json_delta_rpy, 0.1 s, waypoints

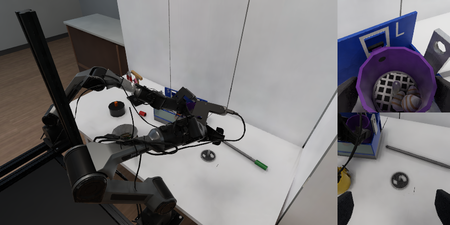R 241 -293 249, 72 19 -67, 25 -97 0, 97. L 474 -104 107, 76 -32 -56, -39 -92 -1, 89. Camera -252 -534 764, 61 48 -63, 62 -78 0

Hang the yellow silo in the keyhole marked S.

{"right": {"position": {"x": 2.4, "y": 33.6, "z": -52.7}, "rotation": {"roll": 3.2, "pitch": 19.9, "yaw": -4.0}, "grip": 0.98}, "left": {"position": {"x": -41.0, "y": 34.5, "z": 40.1}, "rotation": {"roll": -0.2, "pitch": 0.0, "yaw": 0.5}}}
